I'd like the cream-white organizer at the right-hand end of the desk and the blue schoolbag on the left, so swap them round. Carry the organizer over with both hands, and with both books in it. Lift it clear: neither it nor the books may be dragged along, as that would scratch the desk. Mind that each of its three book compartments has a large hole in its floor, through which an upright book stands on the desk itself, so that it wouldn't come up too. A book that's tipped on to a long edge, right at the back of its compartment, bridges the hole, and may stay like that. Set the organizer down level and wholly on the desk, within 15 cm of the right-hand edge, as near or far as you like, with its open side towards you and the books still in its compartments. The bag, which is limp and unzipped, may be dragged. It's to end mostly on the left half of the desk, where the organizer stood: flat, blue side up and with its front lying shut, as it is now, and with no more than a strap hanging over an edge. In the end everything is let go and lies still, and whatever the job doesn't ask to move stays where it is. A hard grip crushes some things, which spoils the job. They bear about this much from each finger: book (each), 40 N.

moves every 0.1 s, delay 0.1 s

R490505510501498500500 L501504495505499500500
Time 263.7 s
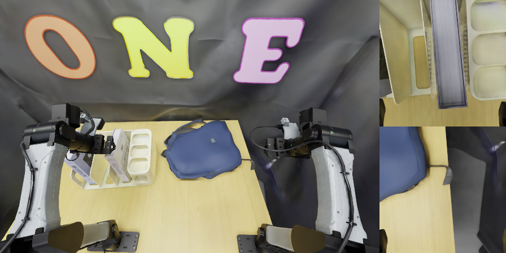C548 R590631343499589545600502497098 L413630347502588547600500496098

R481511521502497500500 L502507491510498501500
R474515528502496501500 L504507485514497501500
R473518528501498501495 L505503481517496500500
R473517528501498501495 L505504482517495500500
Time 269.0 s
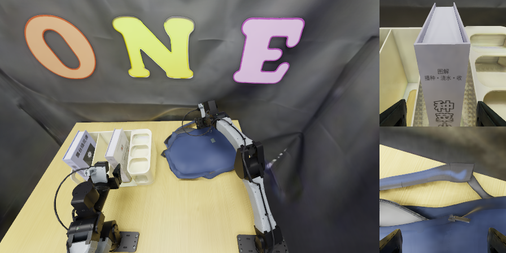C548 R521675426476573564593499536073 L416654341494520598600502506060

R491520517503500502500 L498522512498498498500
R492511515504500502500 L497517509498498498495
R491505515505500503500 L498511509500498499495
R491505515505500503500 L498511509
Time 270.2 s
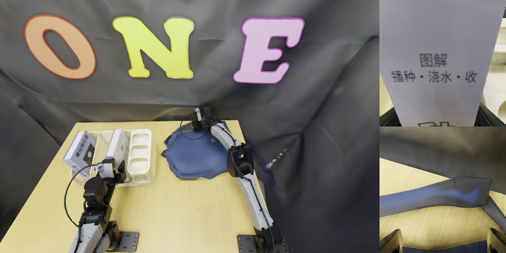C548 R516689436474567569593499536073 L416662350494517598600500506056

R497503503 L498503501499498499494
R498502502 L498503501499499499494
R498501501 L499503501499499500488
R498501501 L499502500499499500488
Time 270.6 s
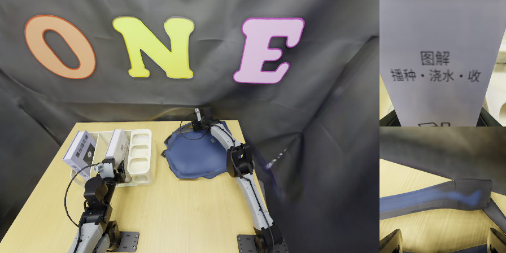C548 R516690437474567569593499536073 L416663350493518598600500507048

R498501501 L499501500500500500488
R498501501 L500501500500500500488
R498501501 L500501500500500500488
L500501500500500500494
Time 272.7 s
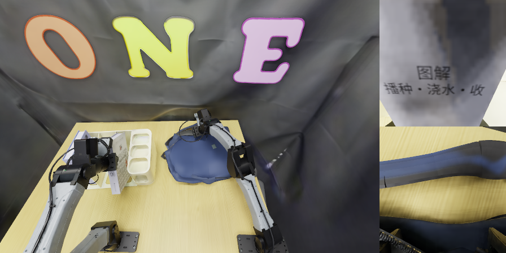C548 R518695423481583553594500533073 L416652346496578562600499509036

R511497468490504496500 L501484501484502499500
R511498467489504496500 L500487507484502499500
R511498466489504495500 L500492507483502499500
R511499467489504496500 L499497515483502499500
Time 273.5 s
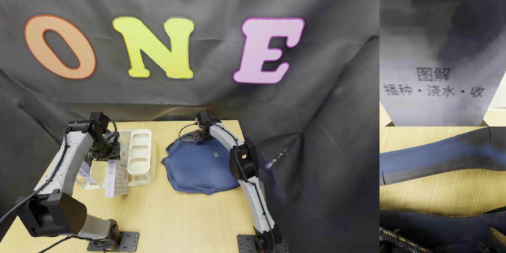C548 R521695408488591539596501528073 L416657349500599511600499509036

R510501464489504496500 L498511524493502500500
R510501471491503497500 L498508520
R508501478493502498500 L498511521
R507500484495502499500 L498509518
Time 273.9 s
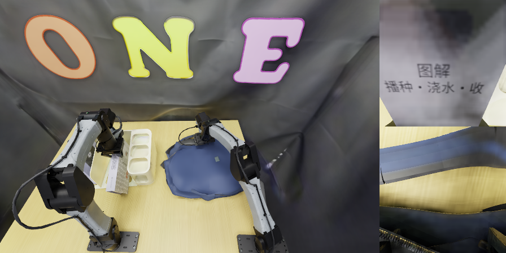C548 R522695402492594533597499526073 L416661356501600501600499509036

R506500484495502499500 L498510518
R506500484495501499500 L498509516
R504500489497501499500 L499510517
R502500494 L499509516
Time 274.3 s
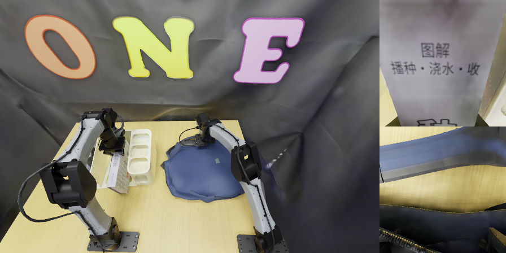C548 R523695399493595531597499524073 L415665360501600501600499509036

R501500497 L499506512
R501500498 L499505511
L499506513
L499508514
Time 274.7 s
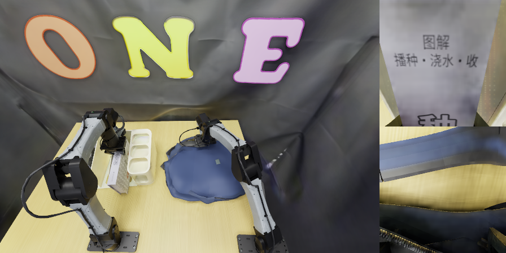C548 R523695398494595530597499524073 L415666361501600501600499509036

L499509515
L499507512
L499505509
L500503507
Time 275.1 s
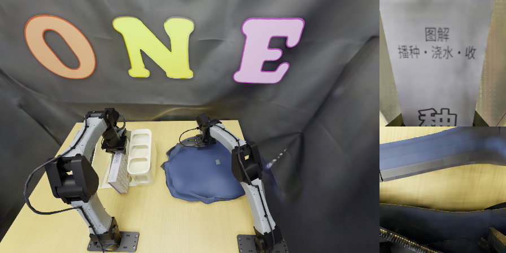C548 R523695398494595530597499524073 L415668364500600501600499509036

L500503507
L500503507
L500502506
L500502505
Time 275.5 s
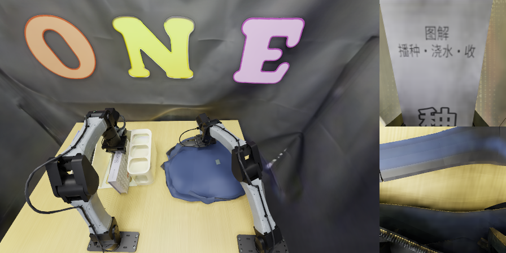C548 R523695398494595530597499524073 L415668364500600501600500509036

L500502505
L500502504
L500502504
L500502504
L500502504
L500502504
L500502504
L500502503
L500502503
L500502503
L500502503
R499499494498500499500 L500501503500501500514
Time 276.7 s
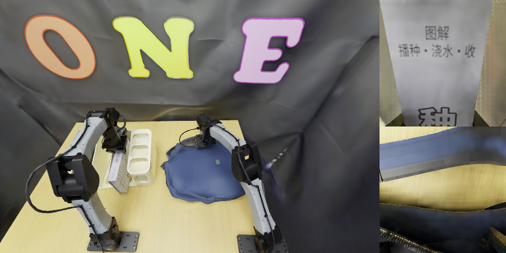C548 R523695398494595530597499524073 L415668364500600501600500508036

R499500489497500499500 L500502503500501500512
R499500484495500499500 L500485498504501501507
R498500482495500499500 L500463494510500501500
R497500482495501499500 L501450492513500502500
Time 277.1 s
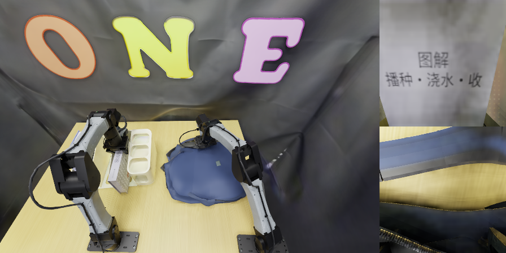C548 R524695395495596526597498525073 L415670366500600500600500507048

R497501480495501499500 L497448484520500503500
R497501477494501499500 L494454475524500503500
R497501475494502499500 L492469463525499503500
R496501474494502500500 L490483458523499502500
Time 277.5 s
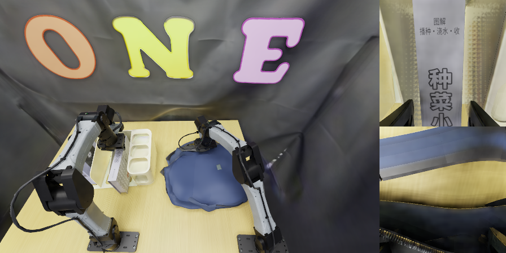C548 R524695388497598521597498525073 L415658363498598521600500506048

R496502474494502500500 L488492457521498502506
R496502473494502500500 L488495458520499501506
R496502473494502500500 L491495459521500501505
R496502473495502500500 L493495460521501500500
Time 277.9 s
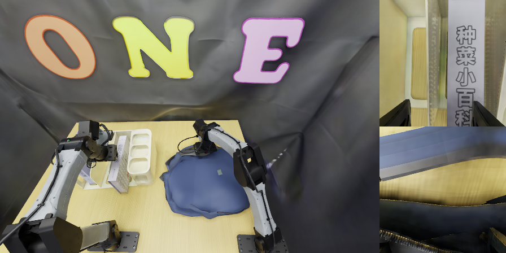C548 R523694380499599516597497524073 L409655352494589546600503509053

R496502474495502501500 L494496462522502500500
R495502474496502501500 L493497465522503500500
R495501483497502502500 L490499469522504500505
R495501492 L489499473523505500505
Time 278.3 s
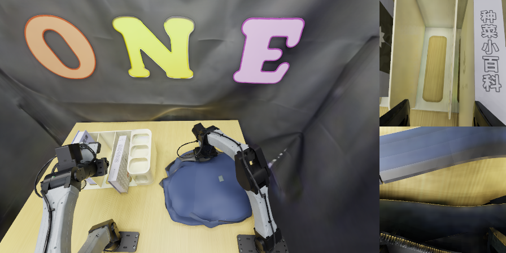C548 R523695372500599511597497524073 L403654341489574566599503513056

R495500499 L485501480522507500500
R496500500 L484501486522510501500
R496500500 L483500494521512501500
R496500500 L483499498521512501500
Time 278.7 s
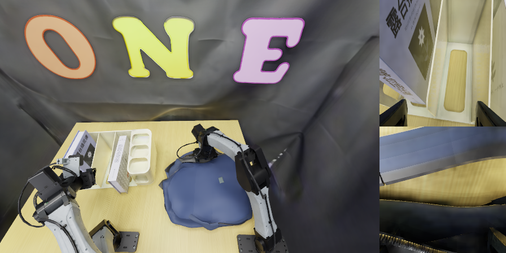C548 R523695371500600510597498524073 L390654334483557580598503519059

R496500500 L485499501519512500500
R497500500 L489499501517510499500
R497500500 L494499501515509499500
R498500500 L502497500511507499500
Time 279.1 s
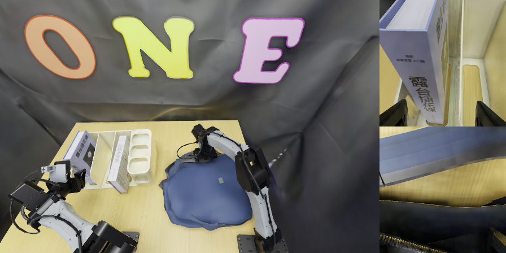C548 R522695370499600509597499522073 L379655334486543589599502514059

L503498499510506498500
L500498498509505498500
L499500497508504497500
L501500497507503498500
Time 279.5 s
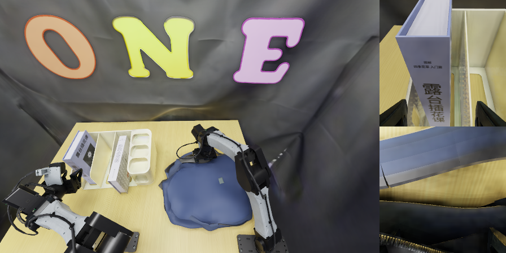C548 R522695370499600509598499522073 L376655334489536593599501511059

L501499498507503498500
L501499498507502498500
L500501497506502497500
L502501496506502496500
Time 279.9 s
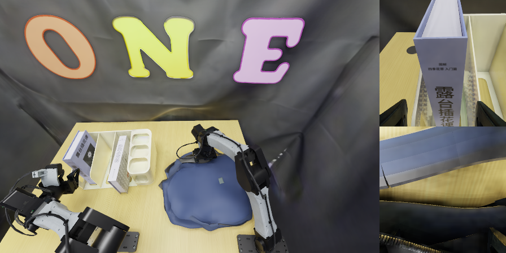C548 R522695370499600509598499522073 L373654335489531595599504510059

L504501497505502495500
L507500497504502495500
L508499497503501495500
L508499497503501496500
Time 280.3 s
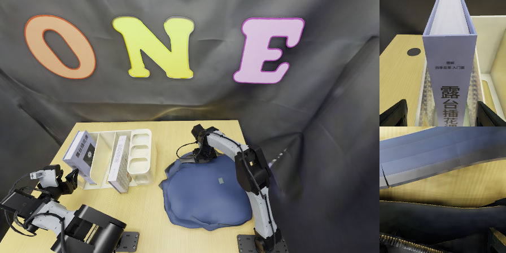C548 R522695370499600509598499522073 L372655335490529595600503509059

L508499497503501496500
L508499497503501496500
L506498497502501498500
L505497498
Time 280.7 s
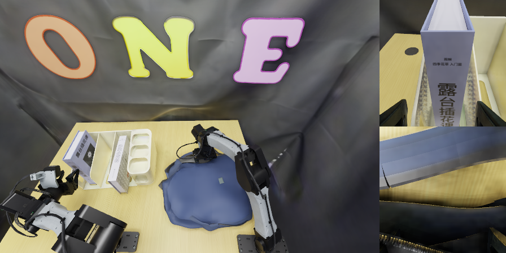C548 R522695370498600509597500522073 L373655334491528596600500509059

L503498499
hold
hold
hold
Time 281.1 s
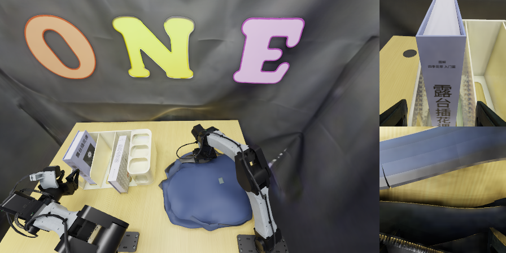C548 R522695370498600509597500522073 L374654334492527596600499508059

hold
R499500497 L499507508502500500500
R499500492499500499500 L498514516504500499500
R499500489 L499520521504500496500
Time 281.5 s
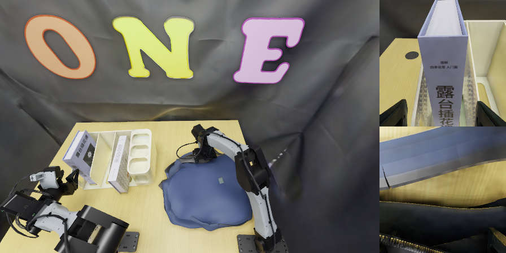C548 R522695370498600509597500522073 L373654335491524597600504508059

R499500486 L499524521502499491500
R499500486 L498521517501498491500
R500500486 L496517515500497492500
R500500487498502500500 L496515513500497494500
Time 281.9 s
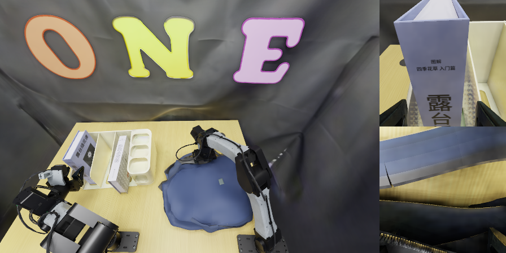C548 R521695368499600510597499524073 L374659340494519598600502506059

R500500488497502500500 L496513512500497495500
R500500489497502500500 L497512510500497495500
R499500490498502500500 L497510509499497496500
R499500491 L496509509499497497500
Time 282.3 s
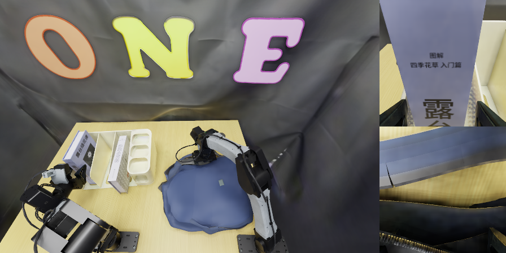C548 R521695367499600510597498524073 L373662343494517598600499507059

R500500491 L496508510499498498500
R500500492 L496508509498498498500
R500500492 L497507507498498498494
R500500494 L497504505499498500494
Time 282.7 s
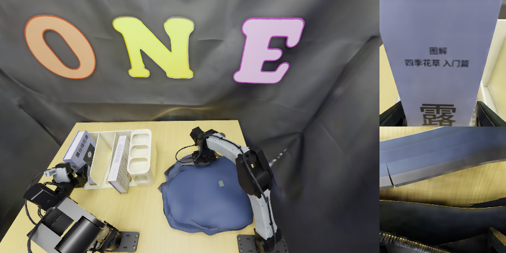C548 R521695366500600509597498523073 L373663345494517598600497507058

R499500496 L496503504499498500495
R499500498 L497503504
L497503504
L497502503
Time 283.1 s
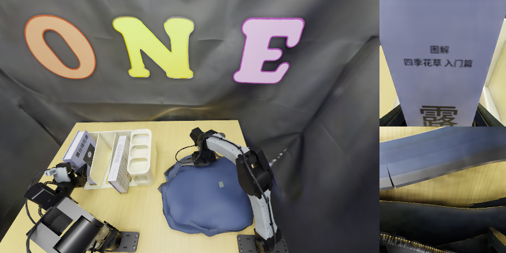C548 R521695365500600509598498522072 L373664346493518598600497507052

L497500502
L498499502500499501494
L499498502500500501494
L499499501500500500488
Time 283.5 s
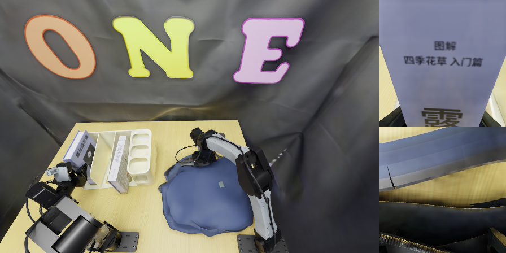C548 R521695365499600509598499522072 L373664346492519598600497509048

L500499501500500500488
L500498501500500500488
L500498500500500500488
L499498500500500500488
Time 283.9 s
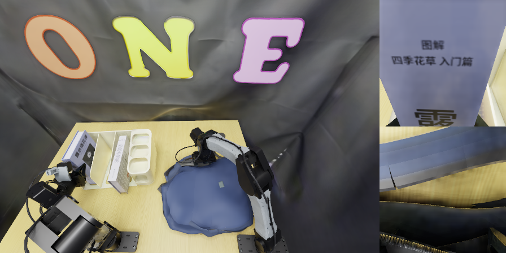C548 R521695365499600508598499522072 L373665347492519598600497509035

L499498500500500500494
L500498500500500501494
L500498500501500501494
L500498500501500501504
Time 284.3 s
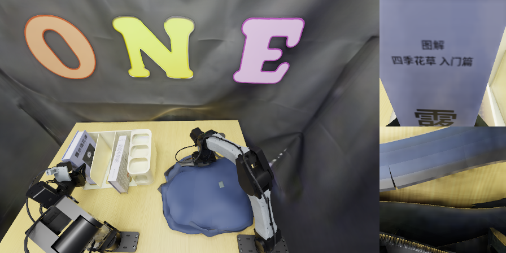C548 R521695365499600508598499522072 L373665347492519598600496509035

R500493501502500501500 L500490500500500500500
R500486503503500501500 L500482501499500500500
R499471504507500503500 L500473505492500501500
R498457506511500506500 L500467510486501503500
R497446509514500508500 L500466508484501507500
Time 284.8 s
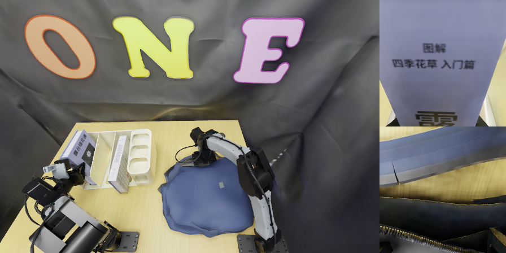C548 R521692364498600509598500522072 L373662347494529596599488510035

R498444509515500508500 L497468505484501511500
R499455508512500505500 L495473502488500512500
R491465497513503505500 L496474500489501511500
R482470489515505507500 L497477496488501508500
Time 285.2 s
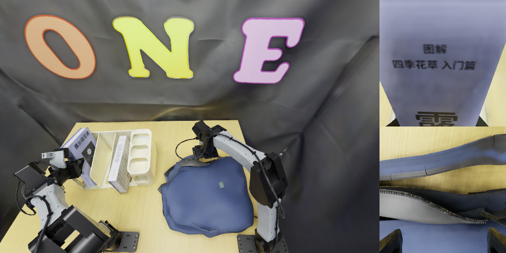C548 R519678364491597521597505523072 L375656348495548588599489512035

R479472484516507507500 L497478496488502508500
R479473484517510509500 L496480497488502508500
R480477485517513510500 L497485496486502506500
R484481487514513509500 L496489496487502505500
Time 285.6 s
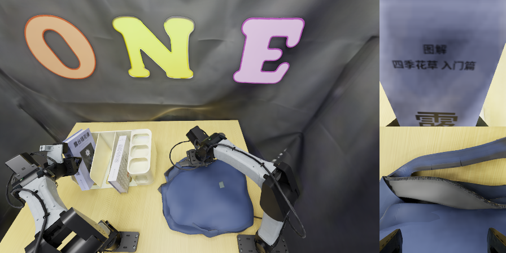C548 R510671356482592534597511522072 L376651345495562578599492513035

R483482487513514510500 L495489496486502505500
R480483488514515513500 L496491495485502504500
R484485491512514511500 L496492497488502504500
R483485490511515513500 L495495498486501504500
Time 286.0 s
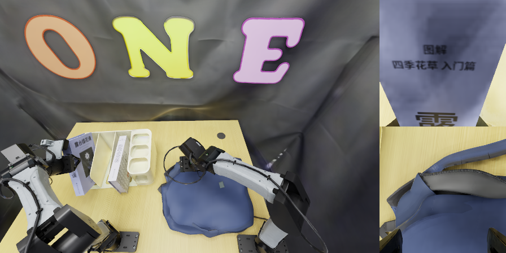C548 R501668348475586545597519517072 L377648343496575566599494513035

R479485491511517516500 L496497498483501502500
R484487494510514514500 L495498500487501502500
R483488494508516515495 L493501502486500502500
R480488494508517518495 L495504503483500501500
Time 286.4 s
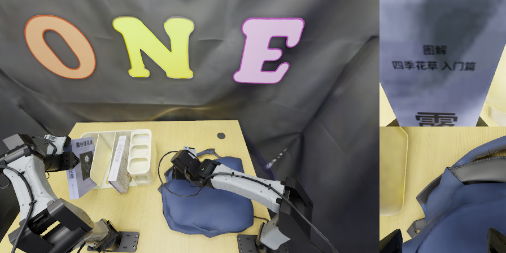C548 R492667341468578554594531511071 L377648341497586551599496513035

R474488490508518522500 L494507507480500500500
R474491490506519522500 L491510510479498500500
R476492493505520523500 L489514515478497500500
R475495495504521523500 L488517519478497500500
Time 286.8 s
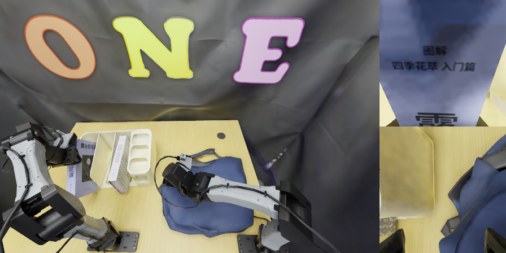C548 R481665334458566562586551503068 L378651343500595530599496512035

R476504497501521521500 L487521521480497500500
R477510499500521520500 L487523521483496501500
R478509501500520521500 L489521518489496502500
R478507502500520522500 L492519514495497502500
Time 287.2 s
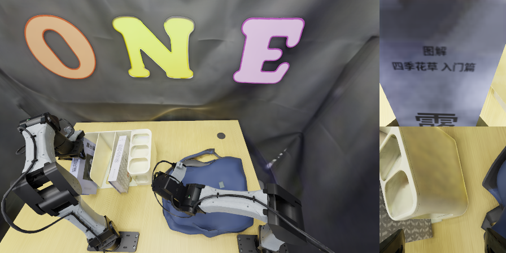C548 R470664330452555569570571493068 L376658350501600508599497513035

R479507502499520522500 L493517516498498502500
R479508503498519522500 L492518521
R477504504498519523500 L494521523
R476499506499518524500 L492523523
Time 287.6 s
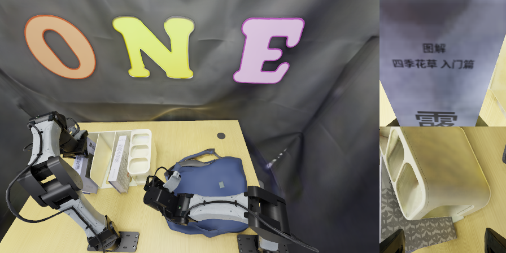C548 R462669327451546574552584482068 L375662355500600505599499514035

R483494508500515519500 L493519518
R486493509500514517500 L494518515
R485492509500514517500 L494517513
R483493508500513517500 L494518514
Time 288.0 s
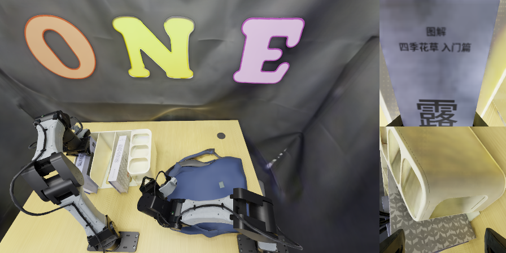C548 R456670326452539578534591475068 L374665359500600505599500515035

R489495507501510513500 L494516512
R491495508501510512500 L495514509
R491493509501509511500 L495513507
R490495508501509511500 L495513506
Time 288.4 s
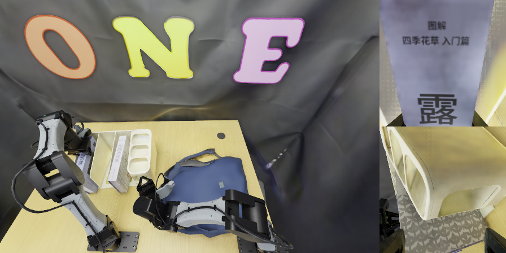C548 R452671326452535581521594472068 L374666360499600505599500515035

R490495507501509511500 L495513506
R489496507501509511500 L495513506
R491496507501509510500 L497511504
R494495507502507507500 L498507500
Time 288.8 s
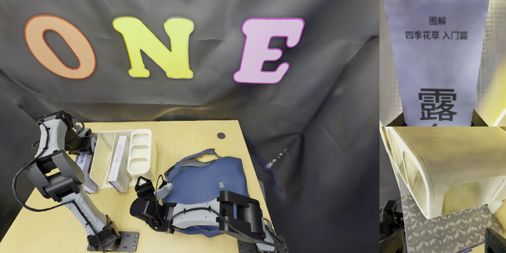C548 R449671326453532582512595470068 L373667362499600506599500515035

R497494508502506505500 L499506498
R497493508503506504500 L499505498
R497493508503505504500 L500504497
R497494508502505504500 L500504497
